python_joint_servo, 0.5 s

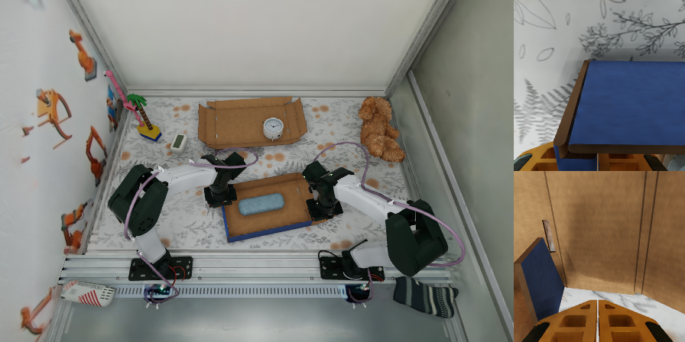R joints 31 77 42 -58 1 20, 162 -217 46, -3 -3 -100, 17 -98 3, 0. L joints -44 101 61 -53 -1 -54, 216 119 25, -2 2 -100, 22 -98 -2, 8. Camera -179 -1 946, 50 0 -87, 0 -100 0
right.servo_j([0.545, 1.338, 0.735, -1.005, 0.013, 0.344])
right.gripper.move(0.000)
left.servo_j([-0.760, 1.759, 1.068, -0.924, -0.016, -0.943])
left.gripper.move(0.008)

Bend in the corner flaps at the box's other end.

right.servo_j([0.489, 1.483, 1.054, -1.130, 0.006, 0.269])
left.servo_j([-0.760, 1.759, 1.067, -0.925, -0.018, -0.942])
left.gripper.move(0.000)
